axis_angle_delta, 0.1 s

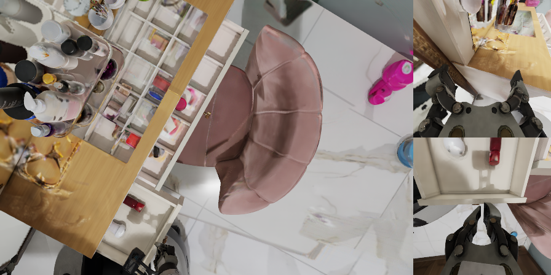R 238 -240 138, 28 29 -92, 87 -49 11, 5. L 258 246 221, 96 -15 -26, -15 -99 -1, 121. Camera 722 -395 1312, -11 1 -99, 0 -100 -1

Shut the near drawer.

right position: 0.4 -1.9 -0.1; rotation: -0.96 0.26 -0.11 4.3; gripper: 0.0
